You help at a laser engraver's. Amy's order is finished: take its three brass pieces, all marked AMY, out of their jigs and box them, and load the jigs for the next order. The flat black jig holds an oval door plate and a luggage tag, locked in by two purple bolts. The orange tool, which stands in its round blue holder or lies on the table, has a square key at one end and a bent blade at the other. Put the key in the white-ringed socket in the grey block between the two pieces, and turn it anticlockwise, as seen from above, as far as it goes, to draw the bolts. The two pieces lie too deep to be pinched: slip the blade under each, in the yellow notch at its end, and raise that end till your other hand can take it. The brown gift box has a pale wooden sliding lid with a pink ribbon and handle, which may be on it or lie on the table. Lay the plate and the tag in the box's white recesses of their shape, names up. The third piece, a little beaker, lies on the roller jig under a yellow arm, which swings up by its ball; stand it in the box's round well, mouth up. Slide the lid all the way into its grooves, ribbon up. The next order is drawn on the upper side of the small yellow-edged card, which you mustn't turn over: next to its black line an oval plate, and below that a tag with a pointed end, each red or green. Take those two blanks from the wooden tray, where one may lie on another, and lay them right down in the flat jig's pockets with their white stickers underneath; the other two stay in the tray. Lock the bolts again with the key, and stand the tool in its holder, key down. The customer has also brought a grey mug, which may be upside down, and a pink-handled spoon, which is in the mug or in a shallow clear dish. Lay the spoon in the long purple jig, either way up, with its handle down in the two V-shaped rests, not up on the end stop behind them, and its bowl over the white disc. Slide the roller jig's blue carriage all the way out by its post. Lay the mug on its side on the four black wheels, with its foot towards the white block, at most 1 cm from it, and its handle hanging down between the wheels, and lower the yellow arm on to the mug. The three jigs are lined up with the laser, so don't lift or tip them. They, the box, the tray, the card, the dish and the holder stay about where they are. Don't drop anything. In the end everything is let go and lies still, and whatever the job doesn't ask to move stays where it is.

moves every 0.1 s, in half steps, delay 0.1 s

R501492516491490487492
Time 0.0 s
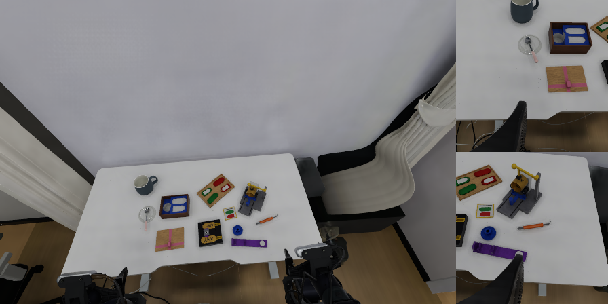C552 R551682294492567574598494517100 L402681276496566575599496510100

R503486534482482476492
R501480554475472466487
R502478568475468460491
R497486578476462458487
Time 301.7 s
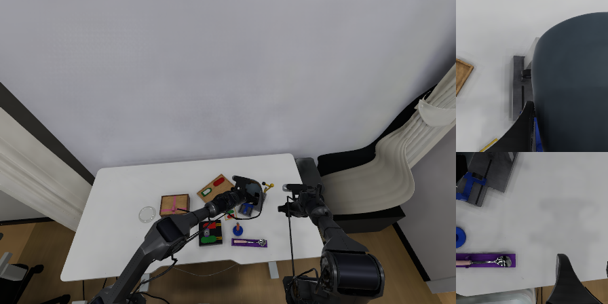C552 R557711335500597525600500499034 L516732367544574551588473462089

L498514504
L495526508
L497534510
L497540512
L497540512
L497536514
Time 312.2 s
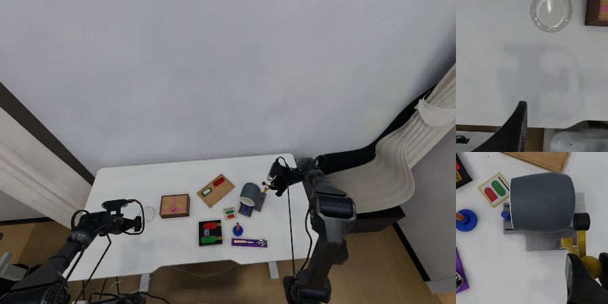C552 R540717368454587519539501592018 L391712320496597526599500515099

R500500500500500500495
R500500500500498500495
R500500500500500500505
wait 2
R479496508
R458492519
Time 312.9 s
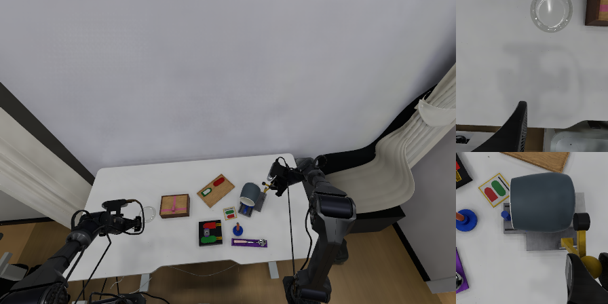C552 R539717369454587519539501592018 L391712320496597526599500515099

R439494527
R431502530
R435512529
R439520527
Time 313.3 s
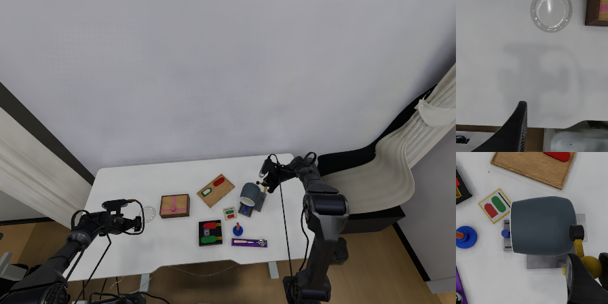C552 R530716373454587519539500592018 L391712320496597526599500515099

R454522520
R467520515
R477516512
R481514510
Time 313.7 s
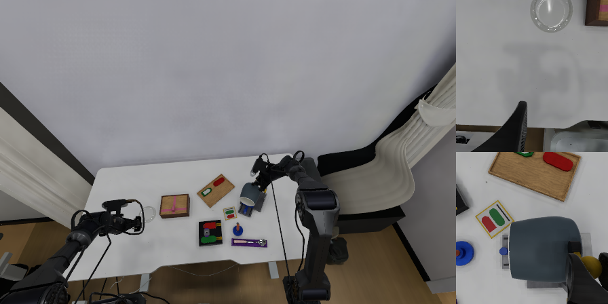C552 R523720376454587519539500592018 L391712320496597526599500515099

R487510507
R494504505
R494502503
R494502503
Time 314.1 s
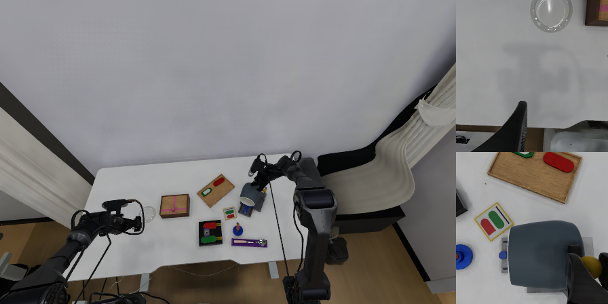C552 R521721376454587519539500592018 L391712320496597526599500515099

R496502504500500500517
R496502504500500500517
R496502504500500500510
R501496506
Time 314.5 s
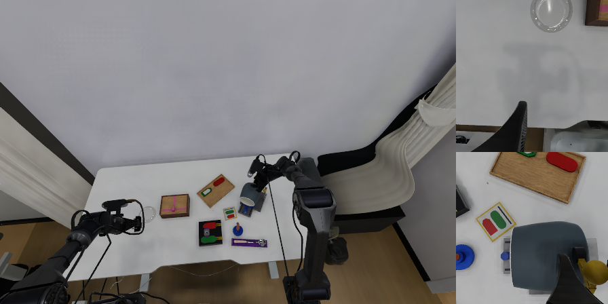C552 R520722376454587518538501592034 L391712320496597526599500515099

R503494506
R504496502
R504496502
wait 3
R516474495
R533450489
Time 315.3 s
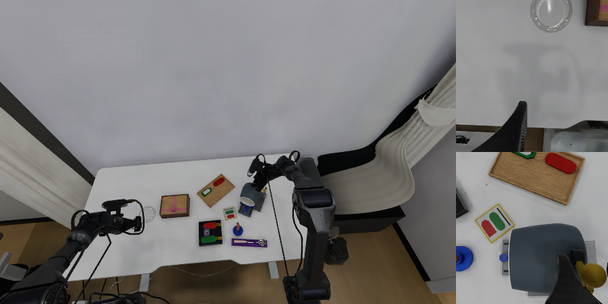C552 R520722376454587518538501592034 L391712320496597526599500515099

R553446462496520498500
R568454438492542495500
R576478414485564493500
R582496407483576490500
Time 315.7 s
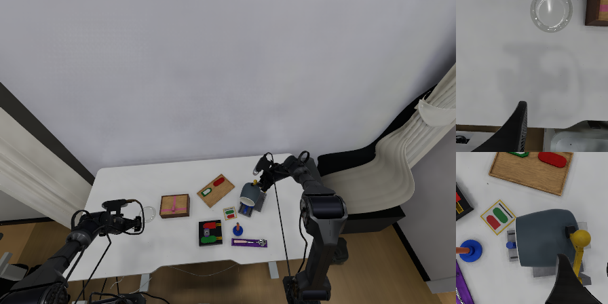C552 R528713370458588522550502586034 L391712320496597526599500515099

R584504407483582488500
R584504407483584488500
R580504411485580489500
R578504412485578491500
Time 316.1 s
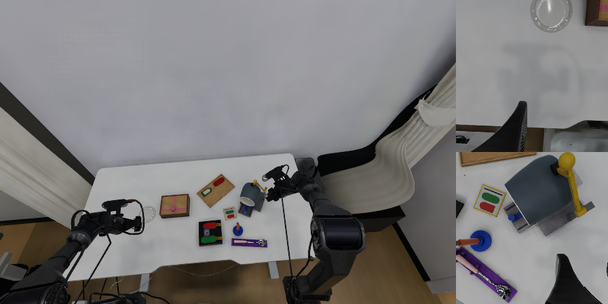C552 R540712355475593529583505555034 L391712320496597526599500515099

R576504414485574491500
R573502416485574491500
R562504429487560491500
R549504438489550493500
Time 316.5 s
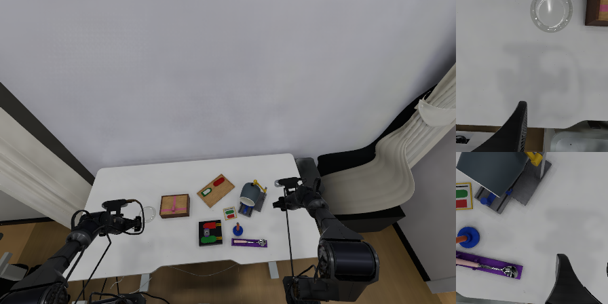C552 R552711342493596529599503516034 L391712320496597526599500515099

R530506456490528495500
R517508471492514497500
R510508481494504497500
R507508485
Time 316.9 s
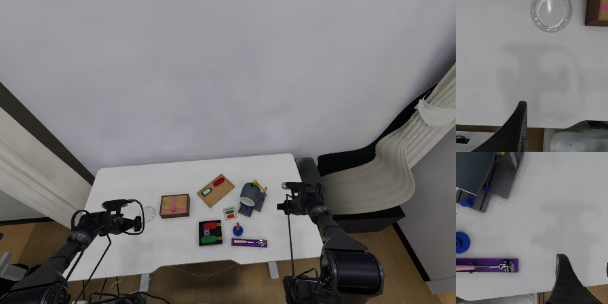C552 R556711337499596527600501499034 L391712320496597526599500515099

R505508484
R505506484
R505506488
R503504492
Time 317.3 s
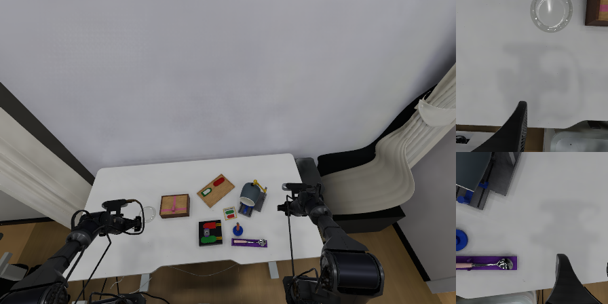C552 R557711336500597525600500499034 L391712320496597526599500515099

hold
hold
hold
hold
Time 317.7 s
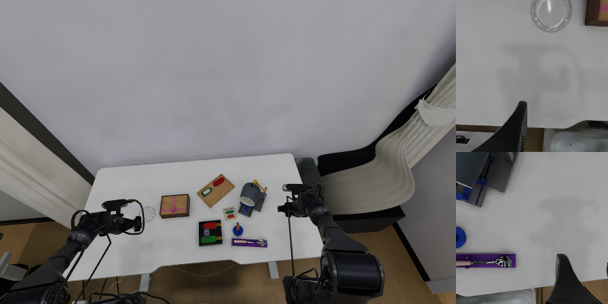C552 R557712335500597525600500499034 L391712320496597526599500515099

hold
hold
hold
hold
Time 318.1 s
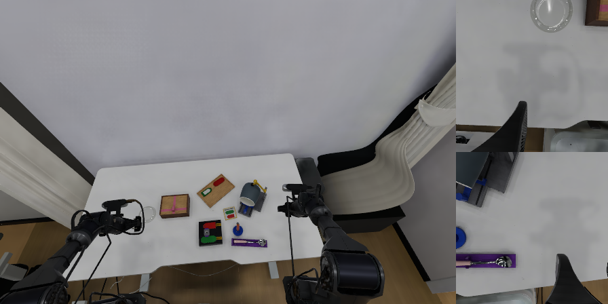C552 R557712335500597525600500499034 L391712320496597526599500515099

hold
hold
hold
hold
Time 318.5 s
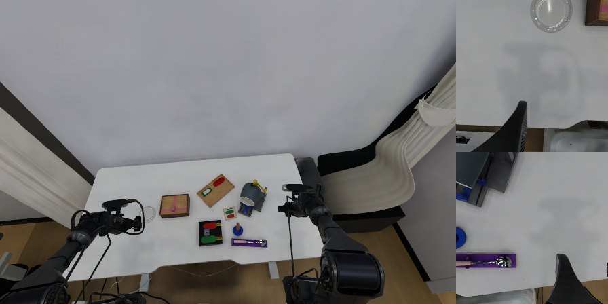C552 R557712335500597525600500499034 L391712320496597526599500515099

hold
hold
